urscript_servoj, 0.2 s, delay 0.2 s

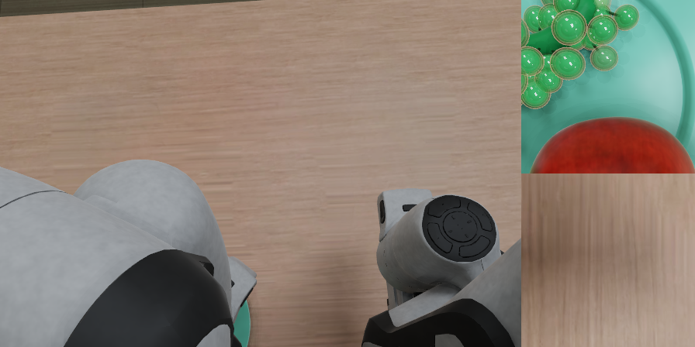R joints 16 18 -1 -164 -9 182 -21, 318 -153 128, 0 0 -100, 100 0 0, 77. L joints -15 38 -17 -161 -33 201 -3, 261 121 57, 0 1 -100, 76 -65 -1, 68. Camera 208 41 915, 32 -1 -95, -4 -100 0
servoj([0.2753, 0.3187, -0.0215, -2.8613, -0.1623, 3.1821, -0.3707]) # right
rq_move(4) # right
servoj([-0.2604, 0.6646, -0.3018, -2.8116, -0.5737, 3.5002, -0.0448]) # left
rq_move(32) # left

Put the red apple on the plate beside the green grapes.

rq_move(0) # right
servoj([-0.2316, 0.6827, -0.3193, -2.7968, -0.5921, 3.5072, -0.0043]) # left
rq_move(47) # left
